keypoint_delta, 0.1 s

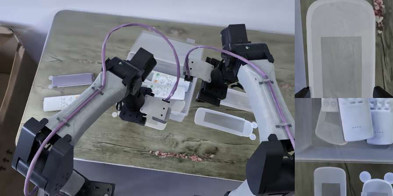R 162 771 331, -34 93 10, 26 -1 97, 78. L -10 805 252, 26 95 -14, -31 -6 -95, 43. Camera 949, 0 93 36, 100 0 0

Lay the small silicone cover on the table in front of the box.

R460488515484493509488496499 L495495487512502525501495498
